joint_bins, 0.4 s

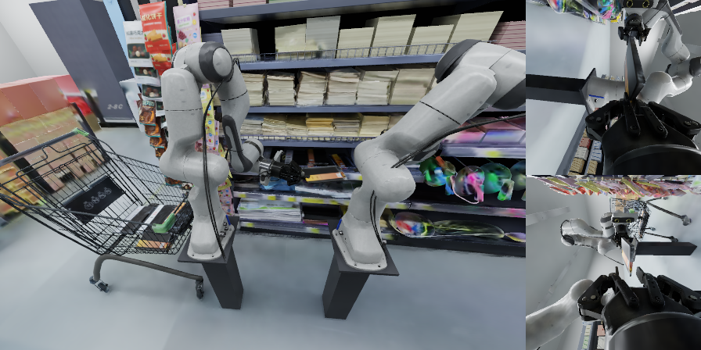R joints -89 29 43 -137 21 76 115, 233 -338 195, -32 95 0, 0 0 -100, 45. L joints -12 10 -21 -159 -100 100 -104, 162 -109 175, -36 -93 -5, 1 -6 100, 10. Camera -526 -7 689, 80 11 -58, 10 -99 -6

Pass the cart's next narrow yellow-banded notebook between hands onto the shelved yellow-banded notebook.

128 128 128 128 128 128 128 133 128 128 127 128 128 128 127 0
